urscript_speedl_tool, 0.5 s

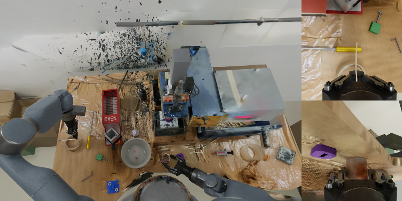R 89 1158 244, -72 47 51, -57 0 -82, 52. L -409 1097 348, -3 95 -30, 5 -29 -95, 5. Camera 1187, 0 88 47, 100 -1 0

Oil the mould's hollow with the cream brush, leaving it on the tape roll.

speedl(in_tool([0.000, 0.000, 0.000, 0.00, 0.00, 0.00]), a=5) # right
rq_move(230) # right
speedl(in_tool([-0.023, -0.006, 0.026, -0.06, -0.15, 0.02]), a=5) # left
rq_move(255) # left
